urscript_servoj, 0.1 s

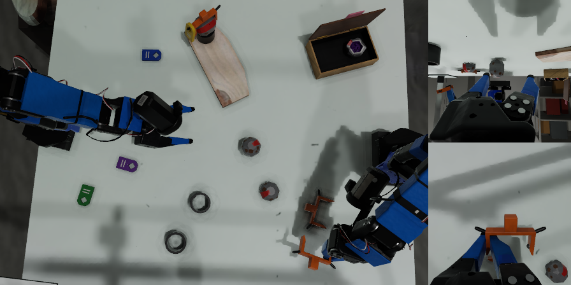R joints -55 -8 43 34 -69, -181 -200 77, -32 19 -93, 23 97 11, 4. L joints -7 -14 65 -17 93, 4 68 67, -1 -83 -56, 100 -1 -1, 51. Camera -118 1 722, 16 2 -99, 12 -99 0
servoj([-0.9649, -0.1466, 0.7488, 0.5930, -1.2027]) # right
rq_move(245) # right
servoj([-0.1147, -0.2428, 1.1334, -0.3004, 1.6313]) # left
rq_move(141) # left

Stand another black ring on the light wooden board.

rq_move(255) # right
servoj([-0.0143, -0.1554, 1.0258, -0.2549, 1.6349]) # left
rq_move(139) # left
